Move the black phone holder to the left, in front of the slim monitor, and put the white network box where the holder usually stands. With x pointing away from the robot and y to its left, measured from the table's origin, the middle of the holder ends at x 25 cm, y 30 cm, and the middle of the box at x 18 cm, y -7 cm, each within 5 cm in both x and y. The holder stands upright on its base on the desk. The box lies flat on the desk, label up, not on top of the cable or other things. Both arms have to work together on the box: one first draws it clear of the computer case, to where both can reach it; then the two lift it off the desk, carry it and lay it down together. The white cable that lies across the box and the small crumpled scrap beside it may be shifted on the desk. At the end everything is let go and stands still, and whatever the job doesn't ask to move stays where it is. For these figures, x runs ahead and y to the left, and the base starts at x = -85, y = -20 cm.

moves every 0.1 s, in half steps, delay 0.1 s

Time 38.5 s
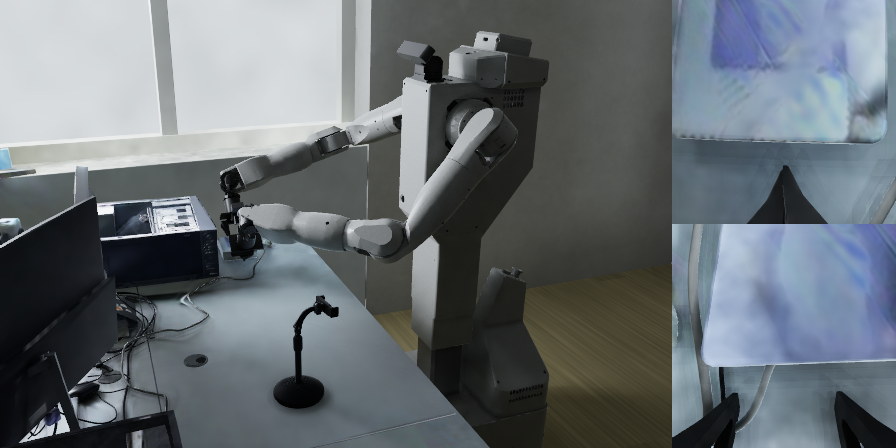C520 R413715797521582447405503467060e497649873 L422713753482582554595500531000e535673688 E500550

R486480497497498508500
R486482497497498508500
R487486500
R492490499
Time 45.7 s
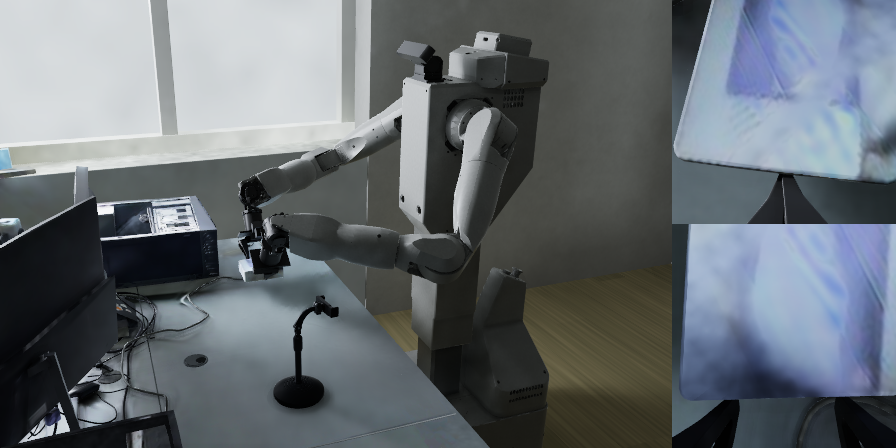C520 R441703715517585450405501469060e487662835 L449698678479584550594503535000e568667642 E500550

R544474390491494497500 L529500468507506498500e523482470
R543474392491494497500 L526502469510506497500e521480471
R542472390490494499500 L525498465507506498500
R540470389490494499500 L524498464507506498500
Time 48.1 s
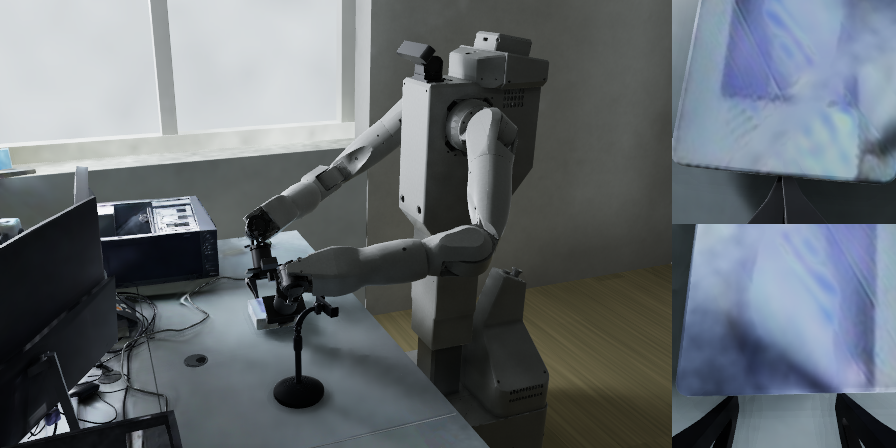C520 R451713673519584449405502468061e491667797 L461711636479584550593502535000e579659630 E500550

R518498473493498502500 L501512545507506498500
R516496474493498502500 L500506547509508499500
R516496474495498502500 L500504547509508499500e495500502
R516494474 L501502545509508499500e495500502
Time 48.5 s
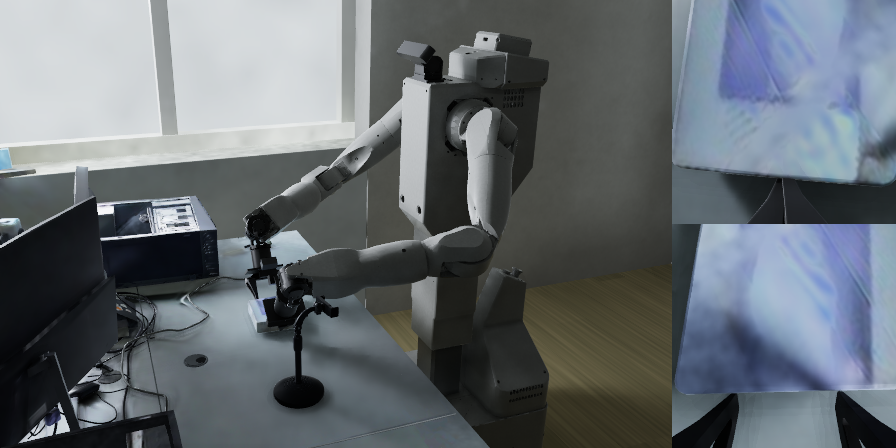C520 R451713673519583448406501467061e491667797 L461713636480585549593502536000e579659630 E500550

R515496476 L499498544510508502500
R515496476 L501498545511508500500
R515496476 L501498545511506500500
R515496476 L499498544511506500500
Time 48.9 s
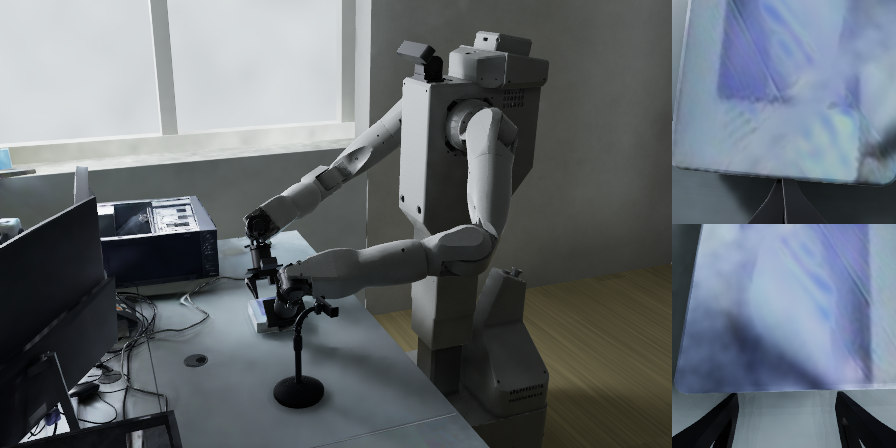C520 R451713673519583448406501467061e491667798 L461713636480585549593502536000e579658630 E500550

R518494475 L501498545509506499500
R516494474 L501500545509508499500
R515496476 L499498544509508499500
R518496475 L499498544509508499500
R515494476 L501498545508508501500
R514496479 L500500540510506502500
R512496483 L500500534509506499500
R509496493 L503500520509508499500
R506496502 L506500506508508501500
R501496515 L510496489506504500500
R499496525 L513494469
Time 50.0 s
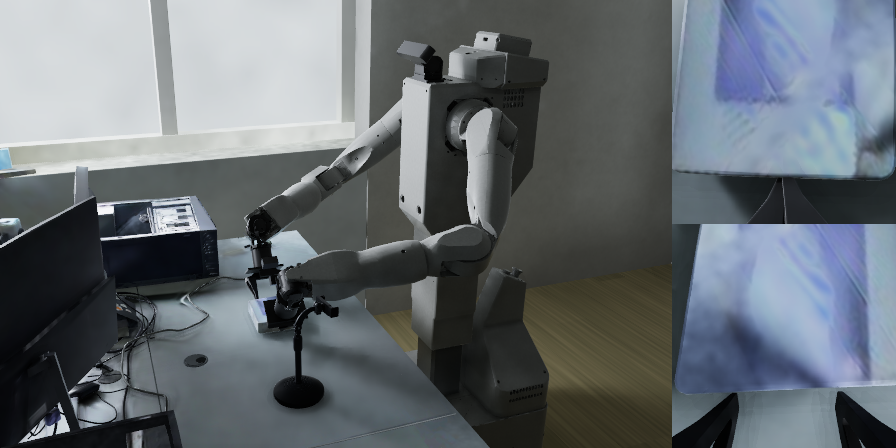C520 R451712673518583447406499466061e490667800 L462713637481582554595501532000e579658629 E500550

R500492536 L531484462
R498492546 L547474464
R505484544 L563468478
R514478539 L573476499
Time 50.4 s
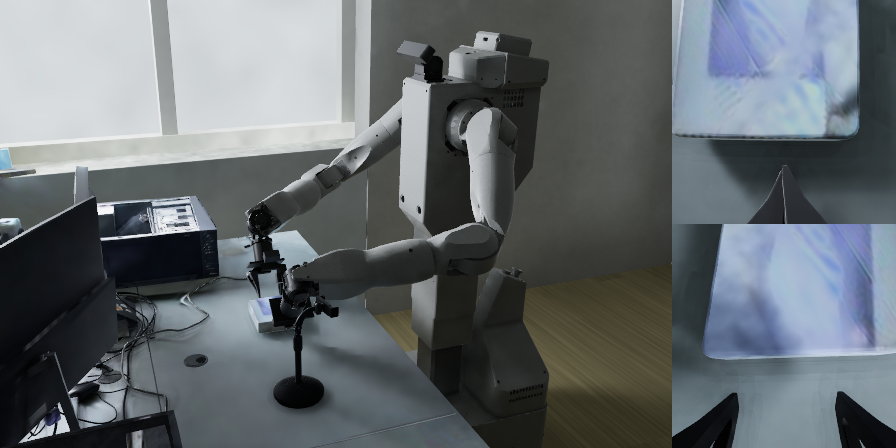C520 R451709680518582446406498466061e490668806 L469706632481582554595501531000e585655626 E500550

R518480528 L563490508
R527478525 L565500515
R536472524 L566498524e570472476
R542466526 L575500527e575468476
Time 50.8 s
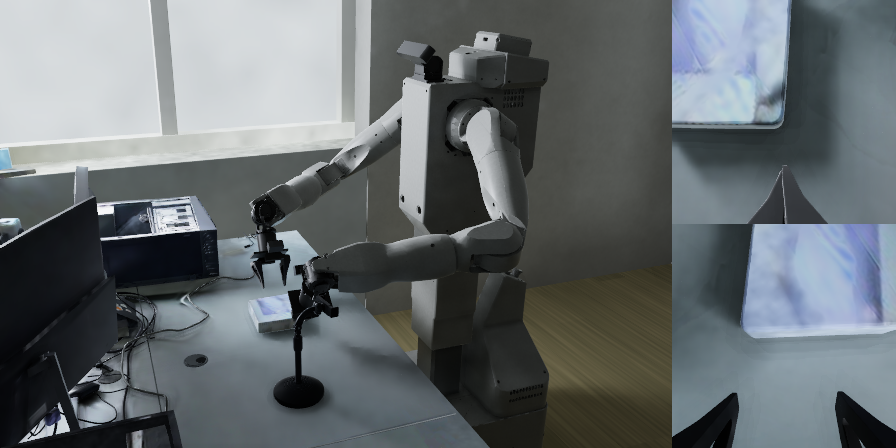C520 R456703685518582446406498466061e489668813 L481704637481581555595501531000e598651621 E500550

R542466524 L575492516
R543466522 L574488520
R544468520 L571490521
R544470518 L570482519
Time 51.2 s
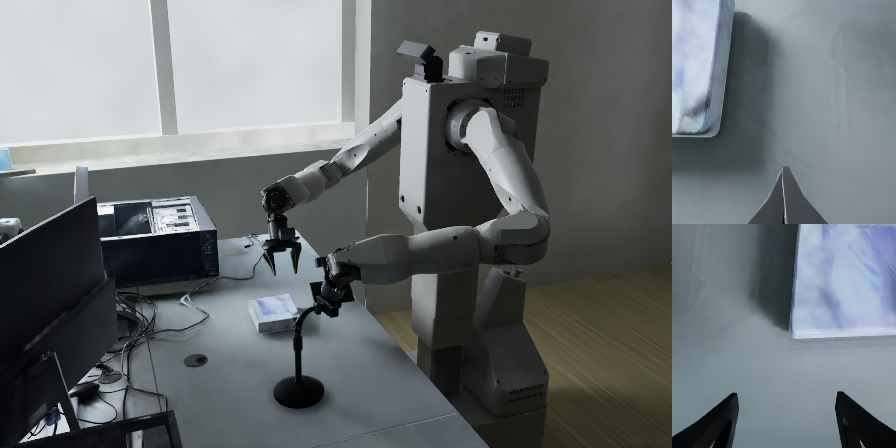C520 R465695689518582446406498466061e489668820 L496700643481581555595501531000e613642617 E500550

R543474518 L566476517
R539478516 L559474513
R526488511 L538484505
R518490509 L533488503
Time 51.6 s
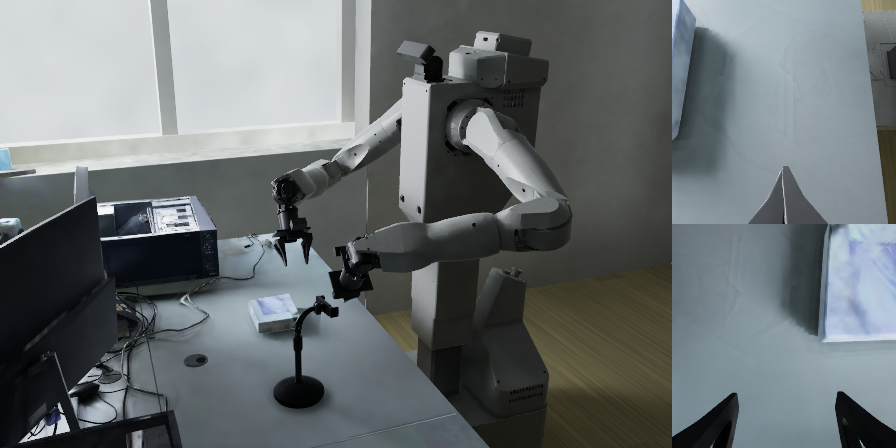C520 R471690691518582446406498465061e490668823 L505695645482582554595501531000e622635614 E500550

R518490509 L527484508
R518490509 L528486506
R517490506 L523488500
R513494505 L519492500
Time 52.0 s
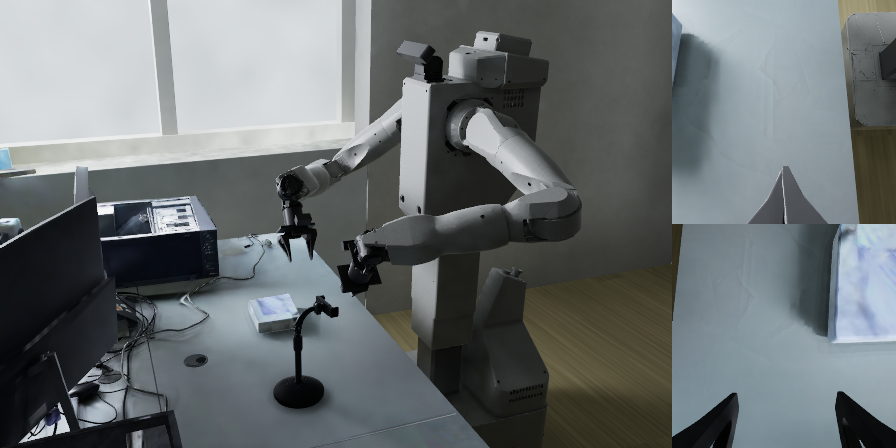C520 R474688692518582446406498466061e490668824 L510692647482582555595501531000e626629613 E500550

R511496504 L516494502
R515494505 L516490504
R519492507 L519486505
R515496505e497494509 L515492501
